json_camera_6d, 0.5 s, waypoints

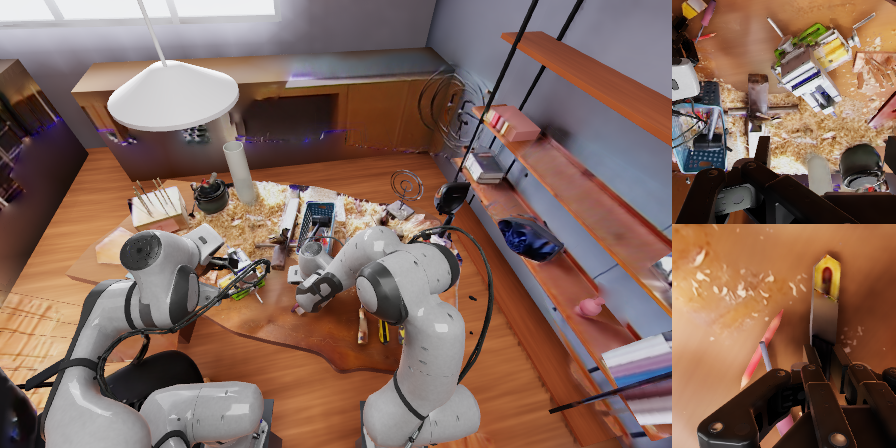R -89 302 1170, -3 66 75, 69 56 -46, 17. L -338 118 824, -3 21 98, -100 -2 -2, 89. Camera 1114, 3 -64 -76
{"right": {"position": [-0.089, 0.302, 1.170], "rotation": [0.725, -0.504, 0.470, 0.688, 0.562, -0.459], "gripper": 0.017}, "left": {"position": [-0.338, 0.118, 0.824], "rotation": [-0.013, 0.977, -0.214, -1.000, -0.019, -0.024], "gripper": 0.089}}

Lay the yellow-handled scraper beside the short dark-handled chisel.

{"right": {"position": [0.036, 0.292, 1.115], "rotation": [0.994, -0.054, 0.091, 0.100, 0.760, -0.642], "gripper": 0.000}, "left": {"position": [-0.338, 0.118, 0.824], "rotation": [-0.013, 0.977, -0.214, -1.000, -0.019, -0.024], "gripper": 0.089}}
